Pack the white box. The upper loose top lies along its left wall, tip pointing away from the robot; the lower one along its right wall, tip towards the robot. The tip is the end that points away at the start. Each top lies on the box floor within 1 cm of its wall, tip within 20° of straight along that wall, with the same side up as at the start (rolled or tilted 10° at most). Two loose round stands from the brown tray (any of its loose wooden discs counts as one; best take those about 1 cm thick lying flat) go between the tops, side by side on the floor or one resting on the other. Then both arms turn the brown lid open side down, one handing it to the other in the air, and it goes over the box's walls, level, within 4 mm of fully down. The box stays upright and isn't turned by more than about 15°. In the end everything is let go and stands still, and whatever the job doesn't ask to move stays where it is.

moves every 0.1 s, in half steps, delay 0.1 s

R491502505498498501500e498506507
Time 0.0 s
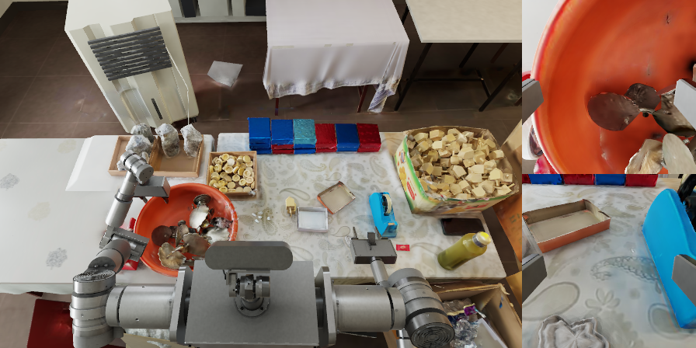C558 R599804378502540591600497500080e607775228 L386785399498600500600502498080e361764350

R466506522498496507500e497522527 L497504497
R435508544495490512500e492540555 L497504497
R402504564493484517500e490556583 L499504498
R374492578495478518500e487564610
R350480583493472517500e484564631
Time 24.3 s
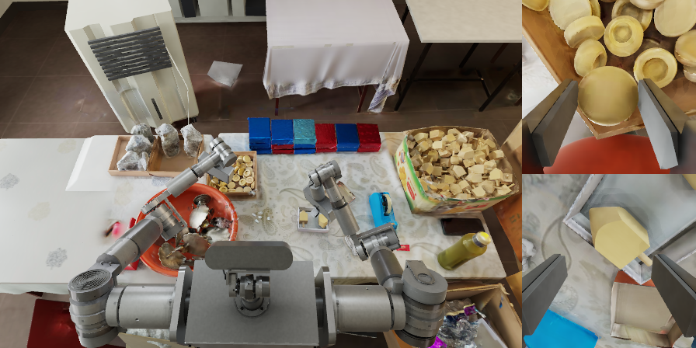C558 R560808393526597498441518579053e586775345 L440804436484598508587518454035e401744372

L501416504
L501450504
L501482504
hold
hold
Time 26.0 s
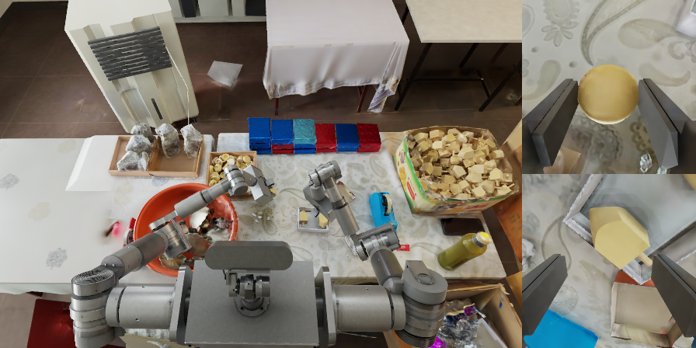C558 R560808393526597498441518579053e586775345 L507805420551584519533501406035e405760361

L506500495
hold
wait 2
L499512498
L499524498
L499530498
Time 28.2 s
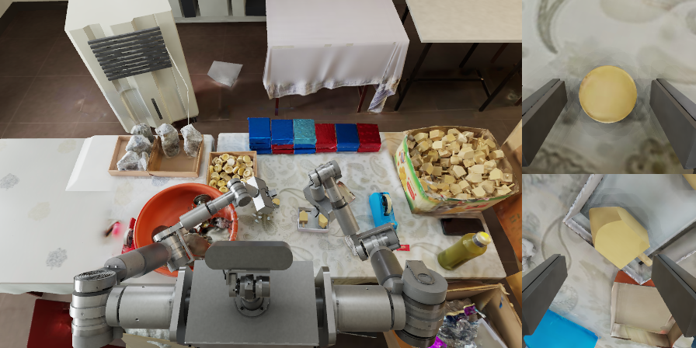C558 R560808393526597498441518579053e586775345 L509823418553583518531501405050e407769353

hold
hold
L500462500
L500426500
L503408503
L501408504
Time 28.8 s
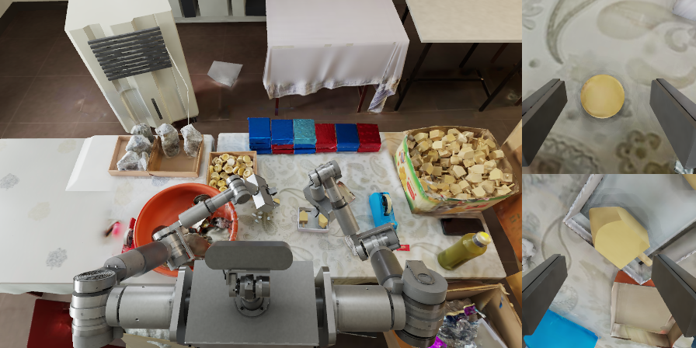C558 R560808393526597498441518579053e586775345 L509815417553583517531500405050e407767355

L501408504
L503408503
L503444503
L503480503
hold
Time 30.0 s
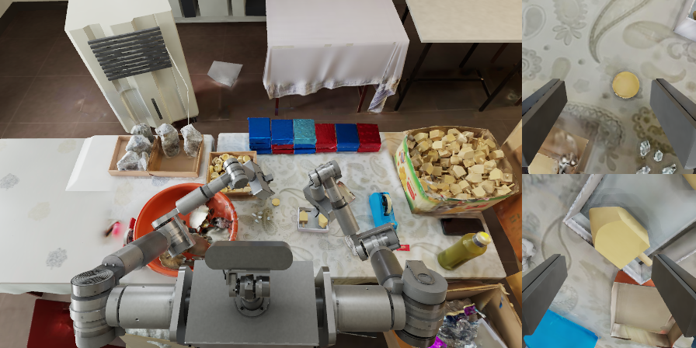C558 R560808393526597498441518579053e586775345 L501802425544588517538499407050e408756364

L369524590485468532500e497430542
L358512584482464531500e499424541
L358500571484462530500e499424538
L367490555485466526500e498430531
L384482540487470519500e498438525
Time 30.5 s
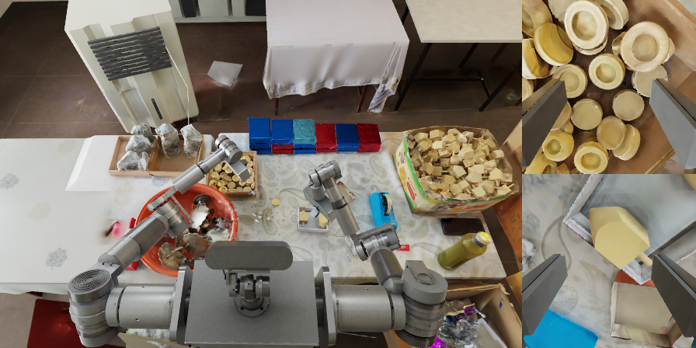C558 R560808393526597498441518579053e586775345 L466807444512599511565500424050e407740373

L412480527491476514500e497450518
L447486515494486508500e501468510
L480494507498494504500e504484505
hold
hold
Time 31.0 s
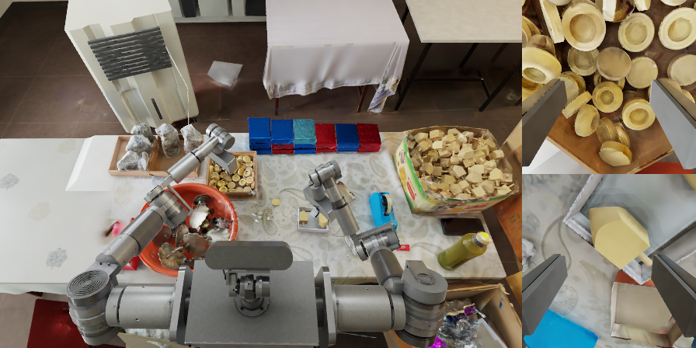C558 R560808393526597498441518579053e586775345 L451805448502600505575502434050e407731377

hold
hold
L503510500
L503522500
L502530499
L502530499
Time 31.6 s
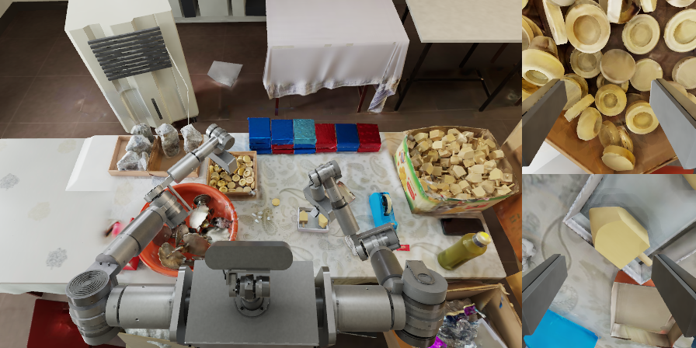C558 R560808393526597498441518579053e586775345 L450807449502600506576502435050e407731377

L503530497
L503528500
L503528500
L504528499
L503530497
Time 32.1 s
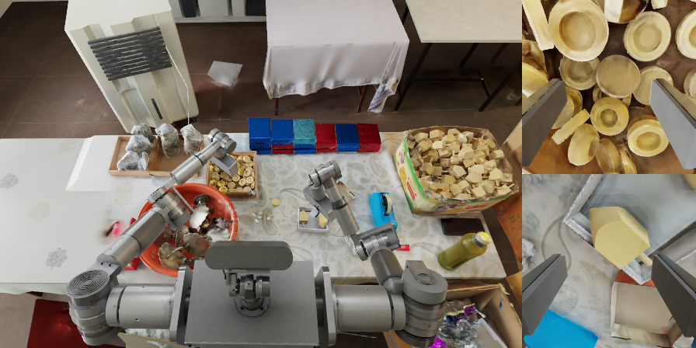C558 R560808393526597498441518579053e586775345 L451814450502600506576502435050e410732376

L503530497
L503530497e514490501
L504526499e517488501
L497514503498500501475
L500504500500500500475
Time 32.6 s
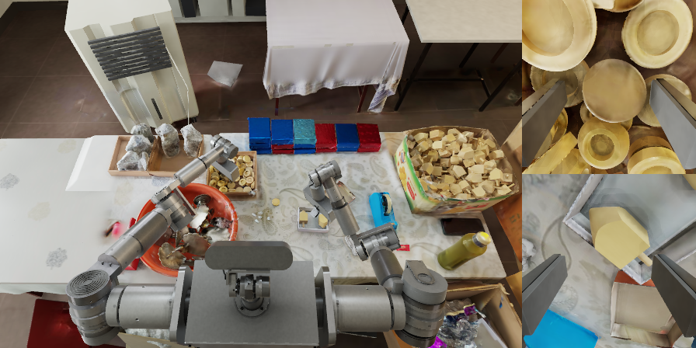C558 R560808393526597498441518579053e586775345 L451822449502600505575502434043e413732375

L503498500500500500490e497504500
L500500500500500500491
L502500499500500500491
L499500498500500500491
L499464498
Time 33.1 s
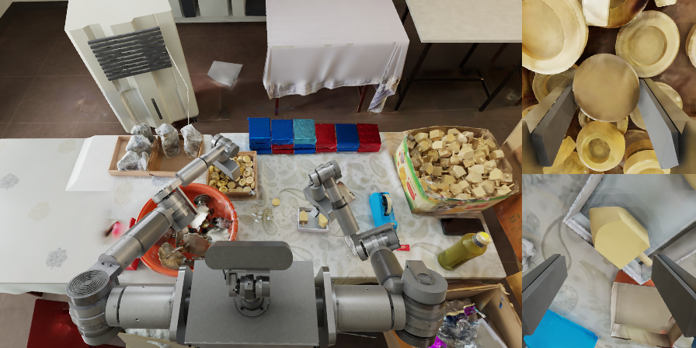C558 R560808393526597498441518579053e586775345 L453821450503600506575502434035e414730376

L500426500
L498412504
L497410505
L498410504
L498408504
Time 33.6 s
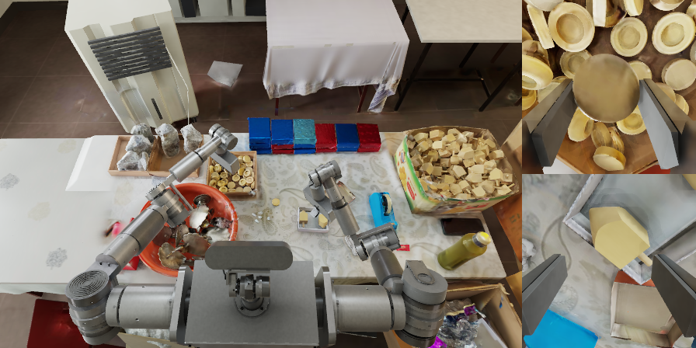C558 R560808393526597498441518579053e586775345 L453804448502600505575502434035e409728377

L500444506
L500480506
hold
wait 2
L511506498503504497490e499510498
L546526492508514493490e498536491
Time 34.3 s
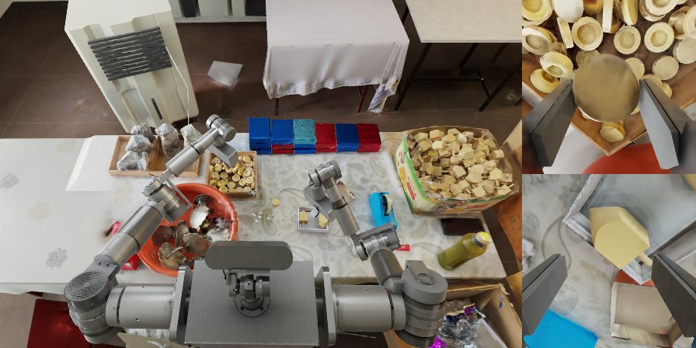C558 R560808393526597498441518579053e586775345 L453793449503600506575502434035e407725378

L588550479514528485490e499564480
L628562458517538477490e496590469
L652562431519542470490e494606457
L664550405519544464490e494612447
L658530386517542461490e494608441
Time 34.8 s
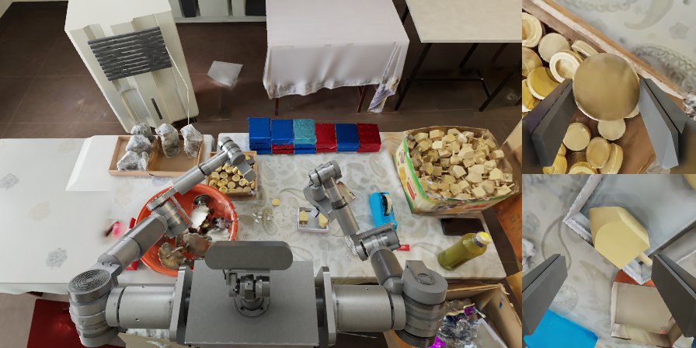C558 R560808393526597498441518579053e586775345 L483804440526595518552501415035e407743372

L638510385514534464490e494592441
L606498399511526470490e496570450
L563496432506516479490e495544467
L522500470501506492490e498518486
L502502493
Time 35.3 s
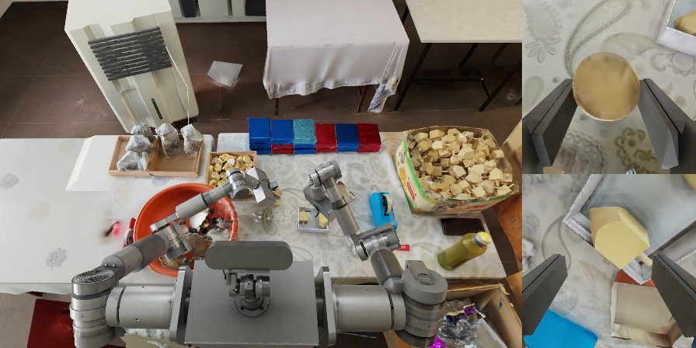C558 R560808393526597498441518579053e586775345 L511805417554583517530500405035e405761361

hold
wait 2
L498510501
L498522501
L497530500
L497532497e508522479
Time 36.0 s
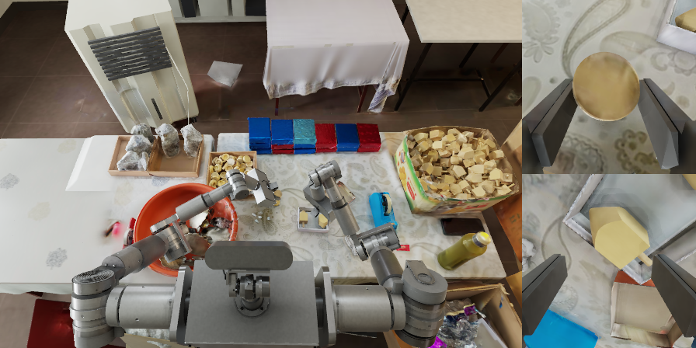C558 R560808393526597498441518579053e586775345 L511807417554582517530500405035e405762360

L497530497e510522478
L500524494
L500524497
L499524498
L496524498
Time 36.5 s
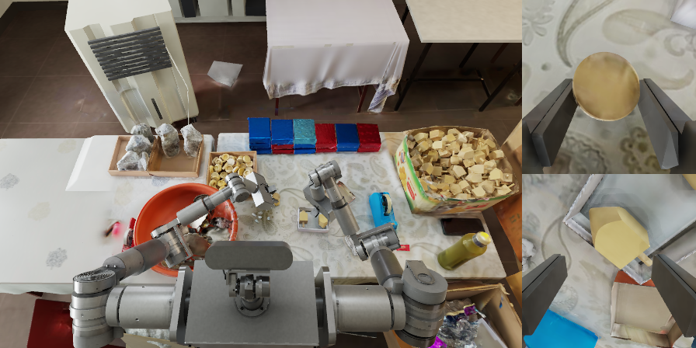C558 R560808393526597498441518579053e586775345 L509815418554583518531500405035e406766356

L497522500
L499522498
L499520498e508512488
L499516498e508512488
L500514497
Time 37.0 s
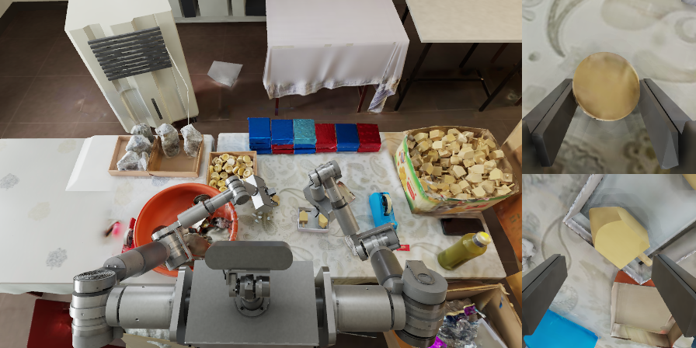C558 R560808393526597498441518579053e586775345 L508820418554583518530501405035e406768354

L499510498
L499506498500500500516
L500502500500500500516
L502500499500500500507
hold
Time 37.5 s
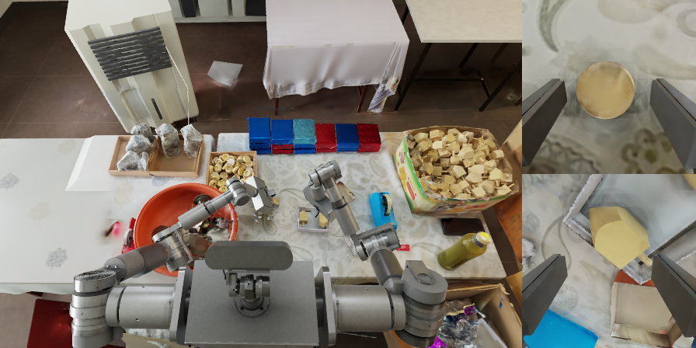C558 R560808393526597498441518579053e586775345 L508822417553583517530500405050e406769353

hold
hold
L500478500
L500454500
L501466502
L500488503
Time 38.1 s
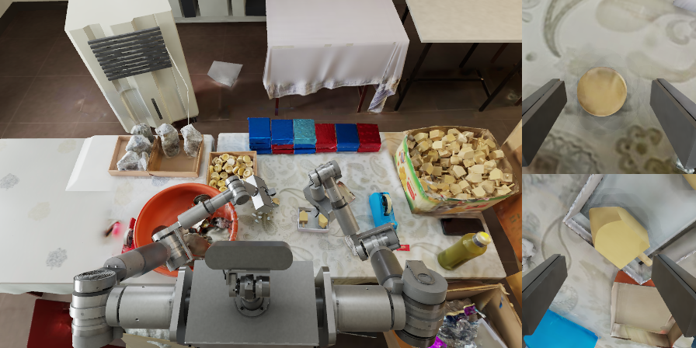C558 R560808393526597498441518579053e586775345 L509817417554583517530500405050e406768354

hold
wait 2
L481486511500500497500e483498505
L429450538499498490500e435490517
L372402567501496483500e381480525
L337360581508496479500e352466525
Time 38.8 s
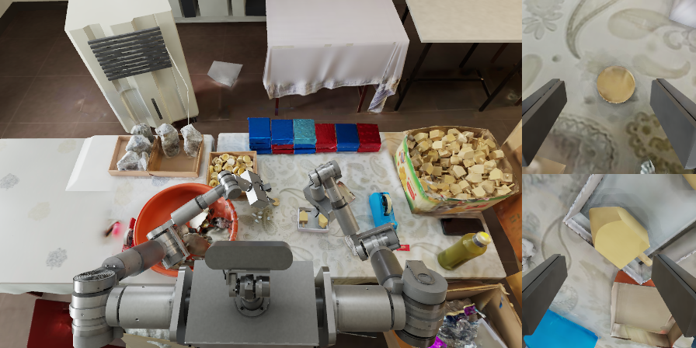C558 R560808393526597498441518579053e586775345 L501809421559579516530497405050e399767356

L344352567514498480500e357460516
L390394541512500487500e402468506
L449456518505500496500e457484503
L487492506
hold
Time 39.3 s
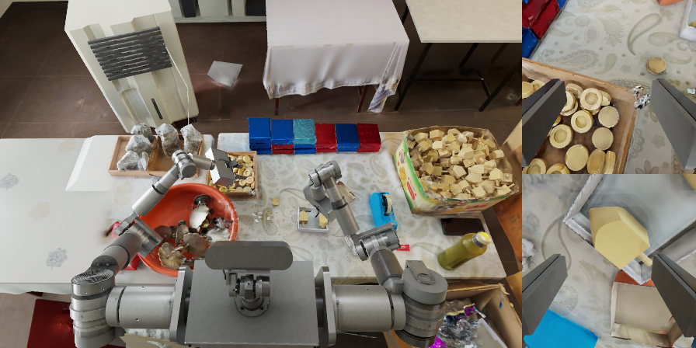C558 R560808393526597498441518579053e586775345 L474783432568570522531501405050e374760359

hold
hold
R494502505500502500500e497498503
R476504521504510505500e484492509
R452508539507520508500e468484515
R430512553508528512500e453476522
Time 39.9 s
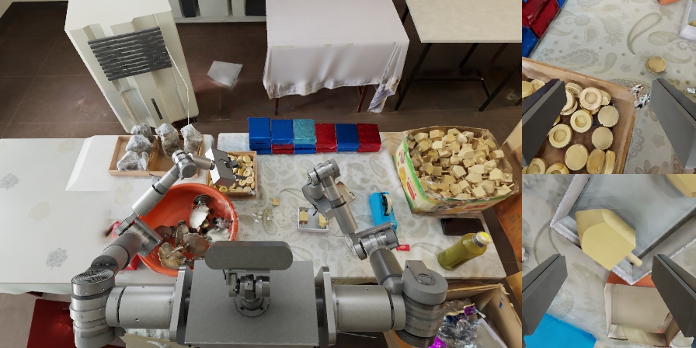C558 R557809396524597498446515583053e584773346 L474784432568570522531500405050e374760359

R408512562508534515500e440468526
R394514561507538518500e433462527
R386514557507540518500e430458524
R383516549505542514500e429454522
R385516539502540514500e431454518
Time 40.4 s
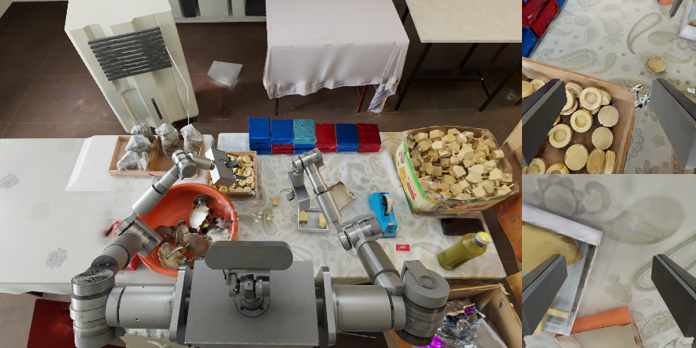C558 R532814412510599500478502598053e569765352 L474784432568570522531500405050e374760359

R396514527502534511500e438458511
R411512514501528510500e450466507
R432510507499522508500e461474504
R459506504501512504500e477484501
R484502500e490492501
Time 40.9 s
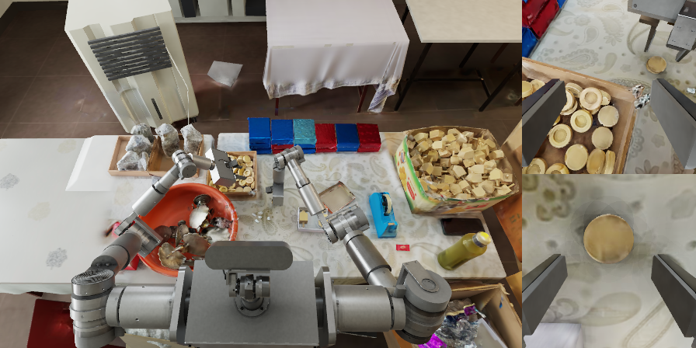C558 R510818418501600500506500600053e556756355 L474784432568570522531500405050e374760359

hold
hold
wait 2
R497512500
R497524500
R499528498
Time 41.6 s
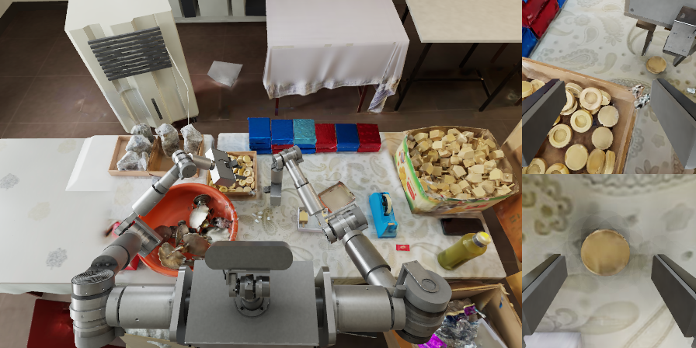C558 R509819418500600501506499600053e555756355 L474784432568570522531500405050e374760359

R499528498
R497528497
R497528497
R499518498
R502506499497500500471
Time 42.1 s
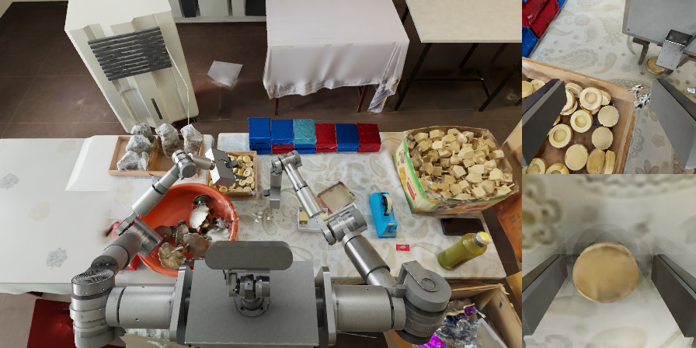C558 R508825418500600501507499600053e555757354 L474784432568570522531500405050e374760359

R502500499500500500471
R500500500500500500488
R500500500500500500490
R500500500500500500490
R500500500500500500490
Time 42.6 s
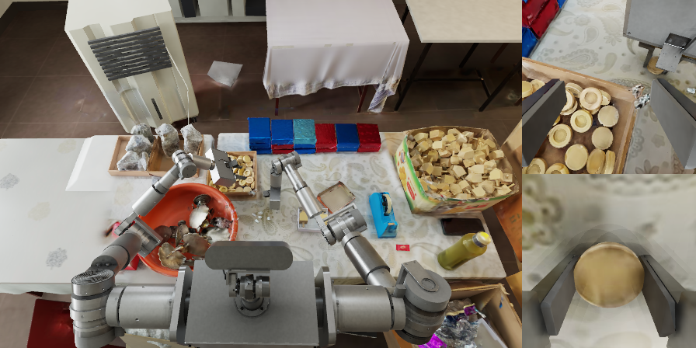C558 R508826418500600500506500600035e555757354 L474784432568570522531500405050e374760359

R500452500
R500406500
R498434507
R498480507
hold
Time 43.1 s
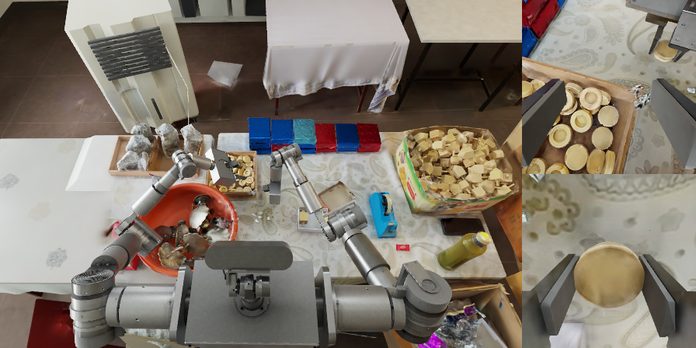C558 R508814418500600500506500600035e555755356 L474784432568570522531500405050e374760359

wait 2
R506500498e504506499
R520498493500500503490e517518495
R542500487498502504490e535534488
R565502480e549546483
R581504471500502503490e563556474
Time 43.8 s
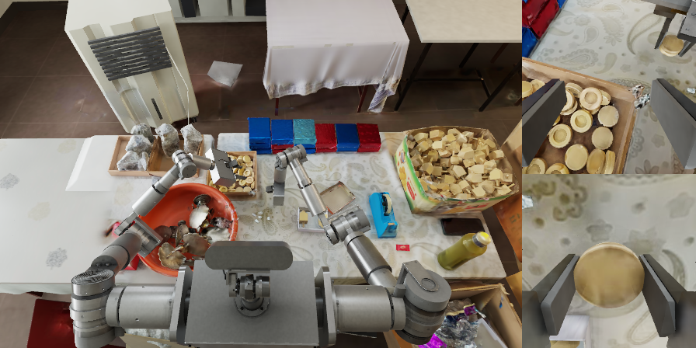C558 R513813416498600500506500600035e559759354 L474784432568570522531500405050e374760359

R595504460e570564465
R604506449e575564458
R604506443e574560454
R601506439500500497490e568552454
R588506442500500494490e560542456
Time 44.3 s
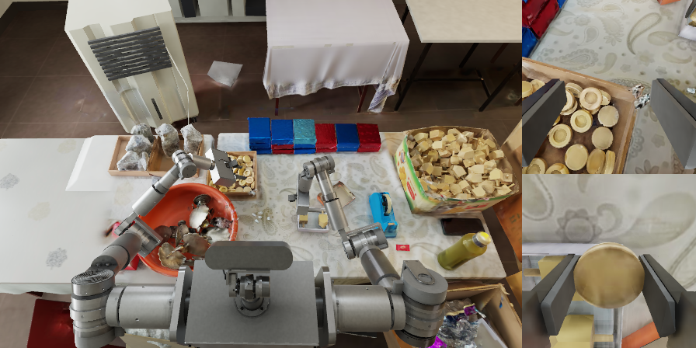C558 R537813403497600500506500600035e576773345 L474784432568570522531500405050e374760359

R567506452e546532465
R540504470e530518477
R518502487e513508491
R505500496
hold
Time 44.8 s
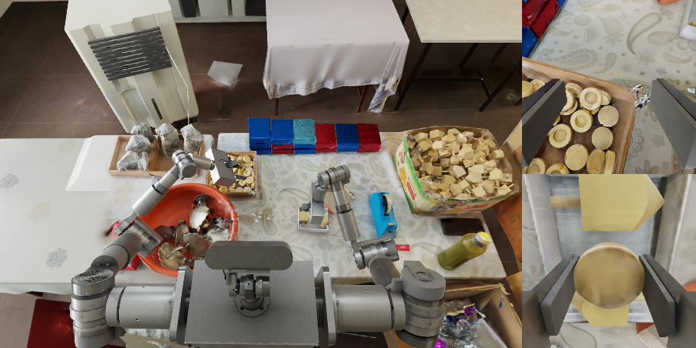C558 R548814395500600500506500600035e585779338 L474784432568570522531500405050e374760359

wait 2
R504512499
R510522499502502499490
R509516498
R503518497
R502526499
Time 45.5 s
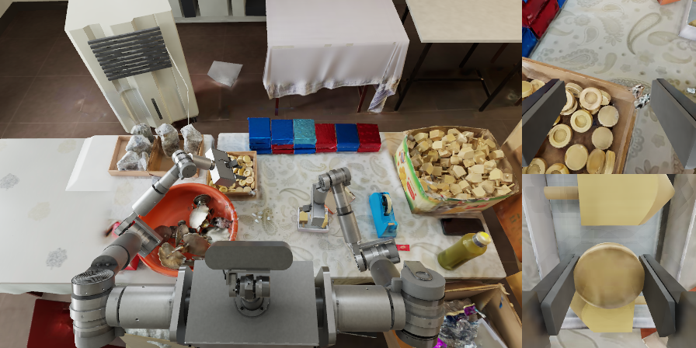C558 R549817395500600501507499600035e586781337 L474784432568570522531500405050e374760359

R500530497
R500530497
R500530497
R502530499
R502520499
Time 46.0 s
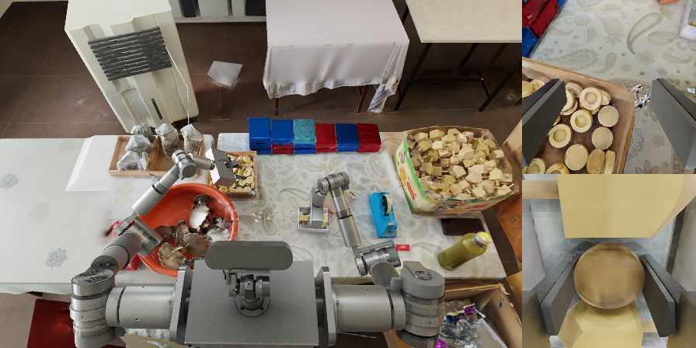C558 R549824395500600501507499600035e586783334 L474784432568570522531500405050e374760359

R502506499498500501514
R500500500500500500511
hold
hold
hold
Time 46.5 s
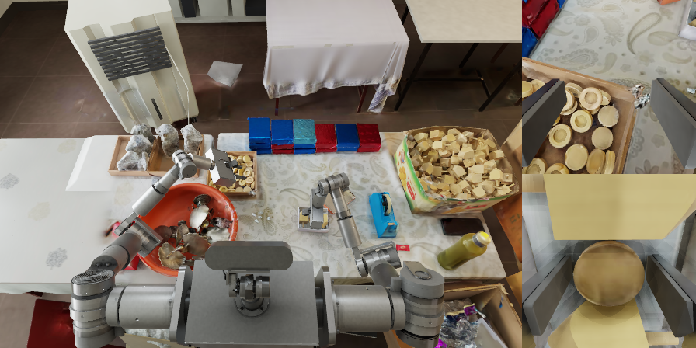C558 R550826395500600501507499600046e586783333 L474784432568570522531500405050e374760359

hold
R499452498
R500404500
R499430508501546502500
R498478507501592502500
R493500498498602501500
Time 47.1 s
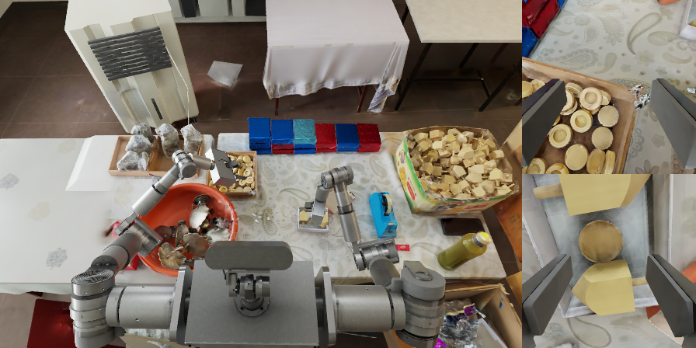C558 R551814395501600501532499595046e583780337 L474784432568570522531500405050e374760359

R492502497498602501500
R492500497501602502500
R492500497501602502500
R492500497500602503500
R492500497500602503500
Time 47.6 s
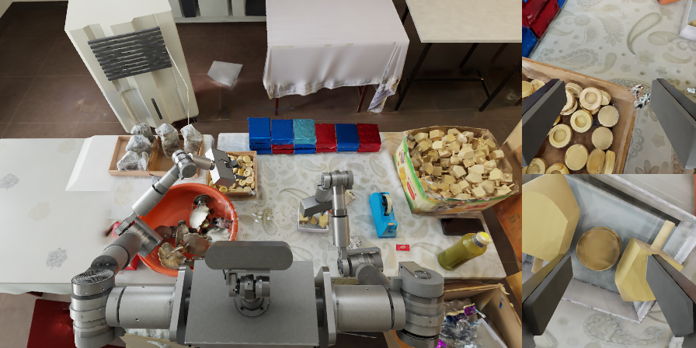C558 R552814395501600500597499524046e569781331 L474784432568570522531500405050e374760359

R492500497500602503500e458494486
R492500497500602503500e464492489
R497500500500602500500
R493500498498602501500
R490498498500602503500
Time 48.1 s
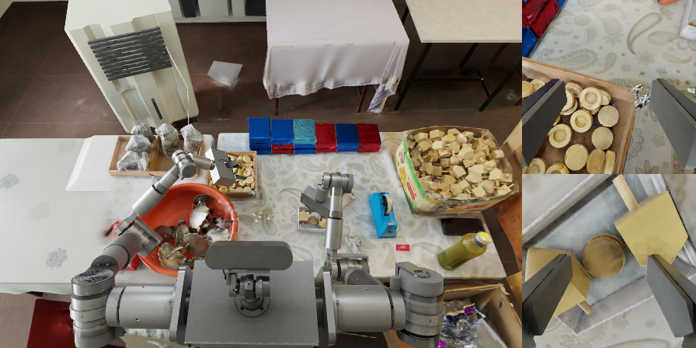C558 R552814395501600500573499431046e557779328 L474784432568570522531500405050e374760359

R490498498501602502500e478494493
R492500497500600503500e489496496
R503500500500600500500
R499494498500558500500
R490486498500510503500e519506510
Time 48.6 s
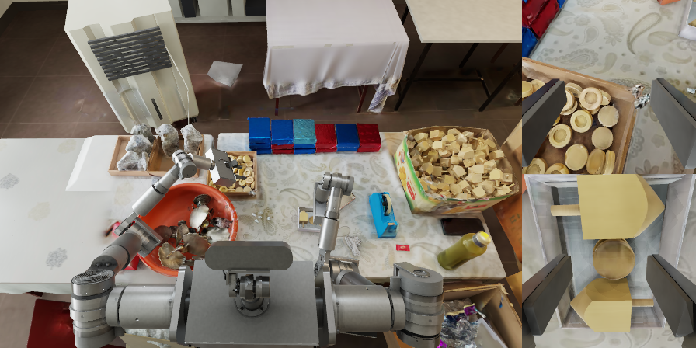C558 R551814395501600501489501401046e550776326 L474784432568570522531500405050e374760359

R497490500e530510511
R511498504
hold
hold
hold
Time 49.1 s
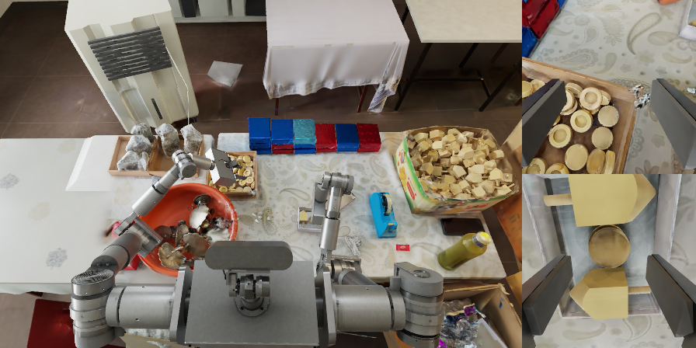C558 R550813394499600500487500401046e552777327 L474784432568570522531500405050e374760359

R500500503500502500500e501500502
R501500510502508499500e509500508
R504500520502514499500e519500515
R509502529502520499500e528500523
R512500535503526500500e538500528
R514500538504532499500e545500533
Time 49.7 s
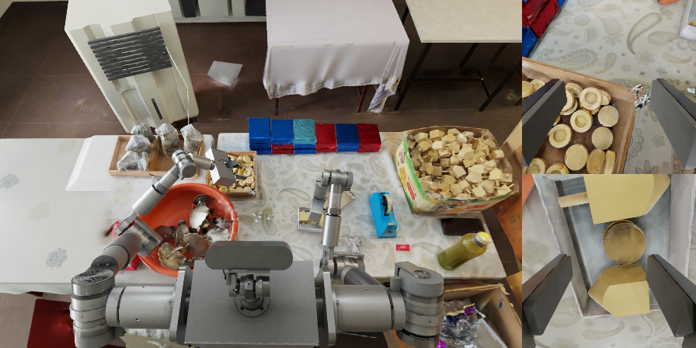C558 R550813399499600502475501403046e556777330 L474784432568570522531500405050e374760359

R520502541502536499500e550496536
R524502543502538499500e553492539
R528502542502540499500e555492539
R532504536499542498500e554490538
R535502534497540500500e553488536
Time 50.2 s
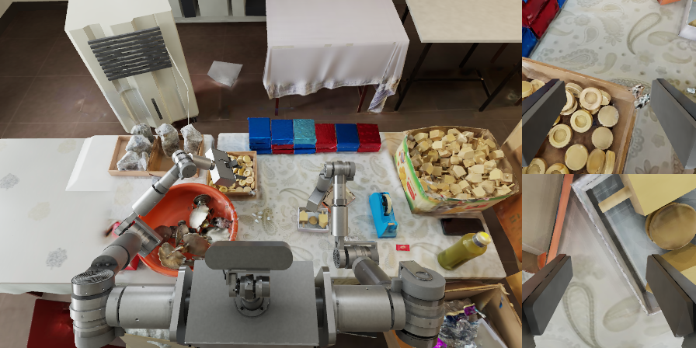C558 R554813408500600503442502418046e568776339 L474784432568570522531500405050e374760359

R533502529497538500500e549486532
R532502525499536498500e544488526
R530502519499530498500e537490521
R524500516497522500500e527492516
R516500510498512501500e518494511
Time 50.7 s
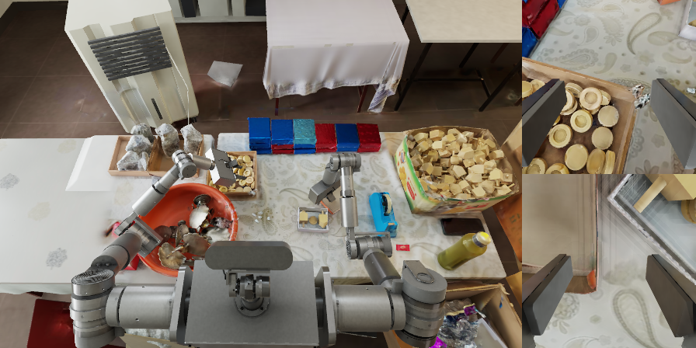C558 R561814414500600501420500441046e578773345 L474784432568570522531500405050e374760359

R507500505e508498503
hold
hold
hold
hold
R500512500500500500478
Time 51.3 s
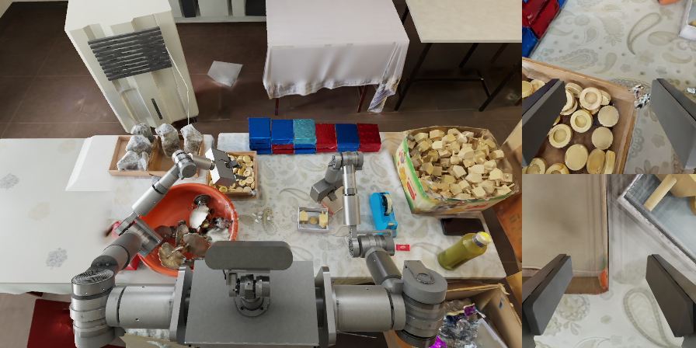C558 R562814415499600501418500443046e580772346 L474784432568570522531500405050e374760359

R501524502500500500478
R502528499499500498491
R502530499
R500530500e485508486
R502530499e484510485
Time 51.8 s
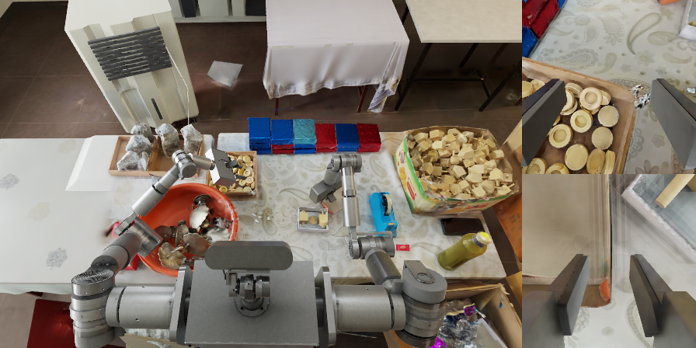C558 R563819416500600501418501443025e580773345 L474784432568570522531500405050e374760359

R497530497
R497518497
R499506498500498500475
R500500500500498500475
R500500500500500500493
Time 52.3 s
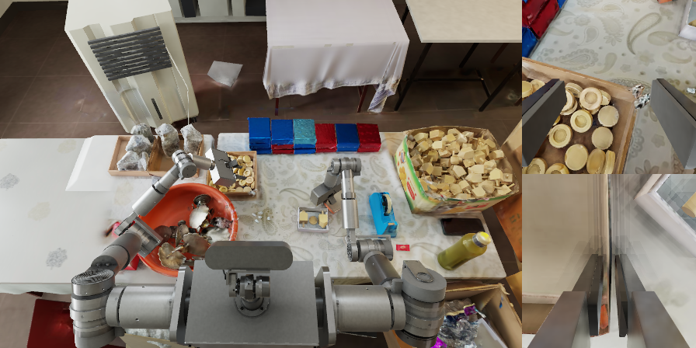C558 R564824416501600501418501443004e579775344 L474784432568570522531500405050e374760359

hold
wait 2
R500460500
R500420500
R500400506
R500400506
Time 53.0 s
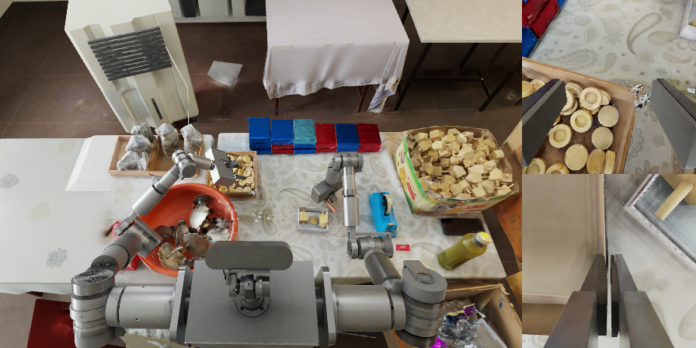C558 R564815415501600499418500443001e579773346 L474784432568570522531500405050e374760359

R500440506503454500499
R498480507503410500499e525492513
R503498503500400500499e532496509
R504500502500400500499
R507500502502400499500
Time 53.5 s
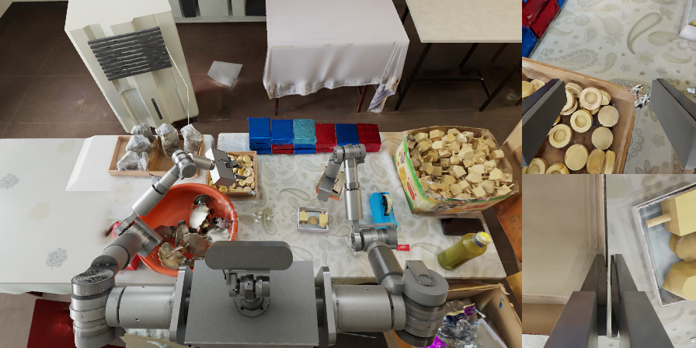C558 R561804416499600500469500405001e583768351 L474784432568570522531500405050e374760359

R508500501502400499500
R507500502500400497499
R507500502500400497499
R507498502502398499499
R508498503502398499499
